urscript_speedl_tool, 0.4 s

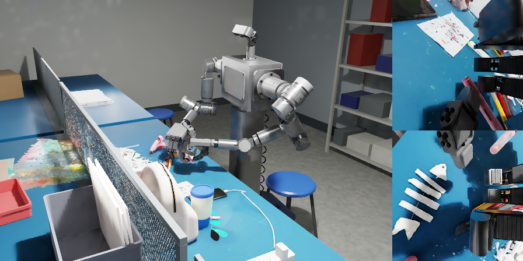R -72 799 1835, 26 97 2, 85 -23 48, 32, tips -60 -70 134, -66 -108 131, -42 -127 131, -5 -90 65. L -31 789 1702, -15 98 -14, -95 -19 -27, 7, tips -57 99 110, -56 114 113, -29 128 117, -11 105 32. Camera 855, 0 34 94, 100 0 0

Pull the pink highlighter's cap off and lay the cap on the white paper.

speedl(in_tool([-0.066, -0.007, 0.010, 0.00, 0.00, 0.00]), a=5) # right
rq_move(184) # right
set_thumb([0.000, 0.000, 0.000]) # right
set_index([0.000, 0.000, 0.000]) # right
set_middle([0.000, 0.000, 0.000]) # right
set_ring([0.000, 0.000, 0.000]) # right
speedl(in_tool([0.000, 0.000, 0.000, 0.00, 0.00, 0.00]), a=5) # left
rq_move(242) # left
set_thumb([0.000, 0.000, 0.000]) # left
set_index([0.000, 0.000, 0.000]) # left
set_middle([0.000, 0.000, 0.000]) # left
set_ring([0.000, 0.000, 0.000]) # left
